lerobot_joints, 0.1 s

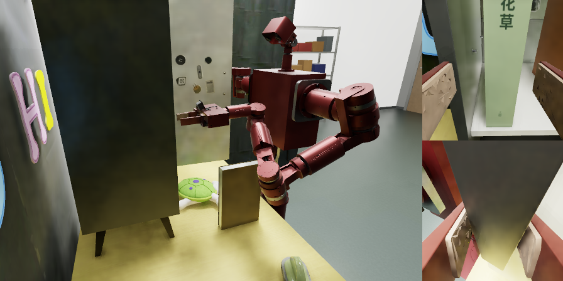R joints -2 34 32 -111 152 80 -51, 207 -212 533, -41 79 -45, 89 46 0, 27. L joints 25 94 -10 -112 23 109 -72, 488 125 455, 100 -3 -6, -3 -100 2, 54. Camera 680 926 677, -32 -88 -34, -94 34 0
{"right_j1.pos": -2.2, "right_j2.pos": 34.2, "right_j3.pos": 32.0, "right_j4.pos": -110.6, "right_j5.pos": 151.9, "right_j6.pos": 79.9, "right_j7.pos": -50.7, "right_grip.pos": 37, "left_j1.pos": 25.0, "left_j2.pos": 94.0, "left_j3.pos": -9.6, "left_j4.pos": -112.3, "left_j5.pos": 23.3, "left_j6.pos": 109.0, "left_j7.pos": -72.0, "left_grip.pos": 73}

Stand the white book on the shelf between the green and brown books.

{"right_j1.pos": -2.2, "right_j2.pos": 34.2, "right_j3.pos": 32.0, "right_j4.pos": -110.6, "right_j5.pos": 151.9, "right_j6.pos": 79.9, "right_j7.pos": -50.7, "right_grip.pos": 0, "left_j1.pos": 29.6, "left_j2.pos": 81.3, "left_j3.pos": -6.5, "left_j4.pos": -120.1, "left_j5.pos": 30.2, "left_j6.pos": 100.3, "left_j7.pos": -76.2, "left_grip.pos": 81}
